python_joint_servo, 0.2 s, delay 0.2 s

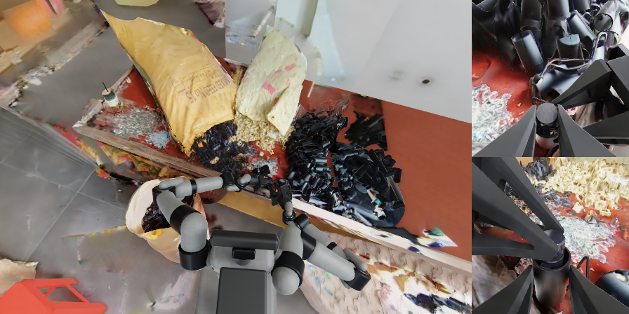R joints 32 78 -1 -146 43 -6 9, 396 -138 42, 84 50 -20, 51 -86 0, 31. L joints -51 35 -76 -106 48 8 -8, 407 -126 75, 25 -87 -43, -96 -27 0, 18. Camera -163 20 1174, 53 3 -85, 7 -100 1
right.servo_j([0.557, 1.357, -0.022, -2.543, 0.755, -0.102, 0.162])
right.gripper.move(0.031)
left.servo_j([-0.893, 0.607, -1.328, -1.842, 0.831, 0.138, -0.147])
left.gripper.move(0.018)

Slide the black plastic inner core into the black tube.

right.gripper.move(0.025)
left.servo_j([-0.891, 0.601, -1.329, -1.830, 0.828, 0.139, -0.159])
left.gripper.move(0.013)
